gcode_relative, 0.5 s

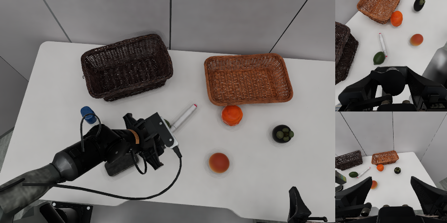R 117 -302 280, 88 3 -48, -1 -100 -9, 100. L 241 71 163, 30 -38 -88, -79 -61 -1, 60. Camera 69 21 855, 35 3 -94, 9 -100 0

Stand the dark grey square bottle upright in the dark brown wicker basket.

T2 G91 G1 X2.6 Y0.1 Z5.4 A0.1 B0.2 C-0.2 S18.8
